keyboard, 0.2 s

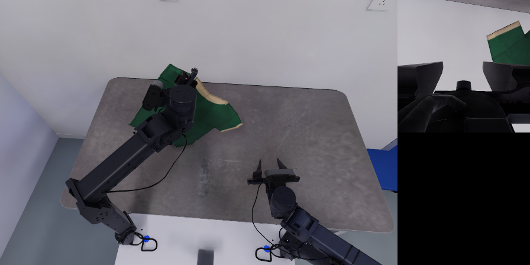R 260 751 373, 1 13 99, -99 12 0, 60. L -45 489 531, -4 8 100, -47 88 -9, 12. Camera 972, 1 83 55, 100 -1 0

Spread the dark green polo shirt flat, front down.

R> a49 r5 w18 i1 q2 l9 x1 L> x12
